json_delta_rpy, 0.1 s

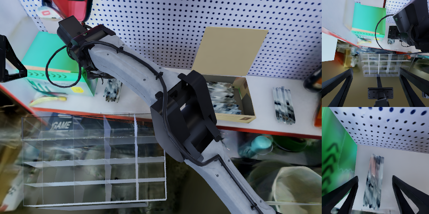R 481 134 89, 56 -2 -83, -1 -100 2, 76. L 279 275 312, 45 0 -89, 1 -100 1, 98. Camera 56 -3 550, 51 -4 -86, -5 -100 2

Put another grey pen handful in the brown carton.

{"right": {"position": {"x": -0.6, "y": -1.3, "z": -10.1}, "rotation": {"roll": -0.1, "pitch": 0.1, "yaw": -0.9}}}
